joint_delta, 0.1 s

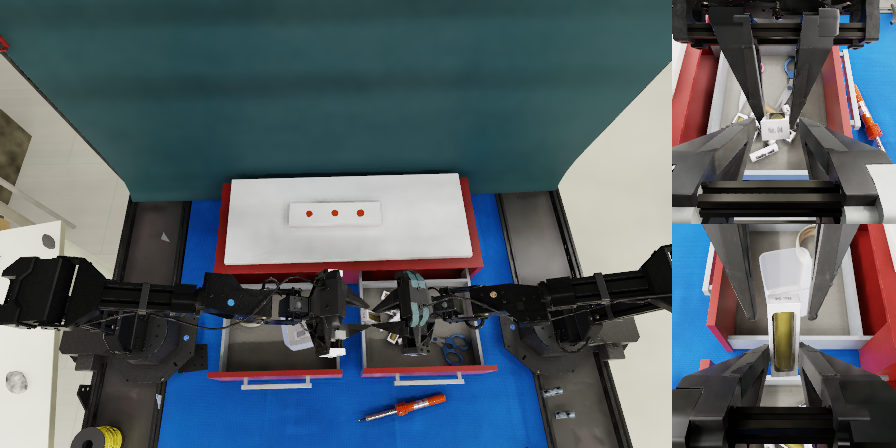R joints 0 -16 40 1 11 -1, -2 -48 210, 0 82 -57, 100 0 1, 19. L joints 0 -5 26 -1 10 1, -3 -25 239, 1 -86 -51, -100 0 -1, 31. Camera -158 30 1012, 41 0 -91, -2 -100 0

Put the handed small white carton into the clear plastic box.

R500500500500500500487 L501508498499501504501
